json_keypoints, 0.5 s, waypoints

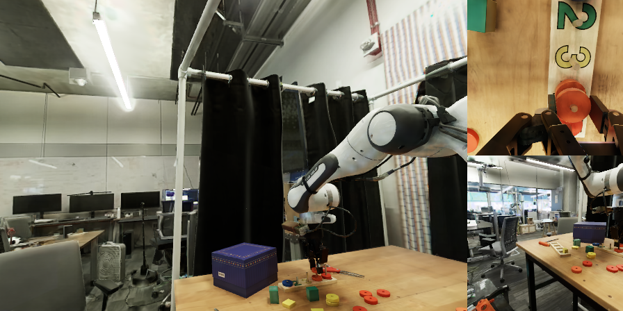R 672 -130 52, -1 1 -100, 99 -14 -1, 36. Camera -44 499 369, 91 -40 14, -40 -92 -5
{"arm": {"points": [672.8, -131.3, 172.3, 644.0, -126.1, 52.6, 699.7, -134.0, 52.1]}}

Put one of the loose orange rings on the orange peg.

{"arm": {"points": [678.1, -133.4, 152.9, 667.5, -130.8, 33.0, 687.4, -133.7, 32.8]}}
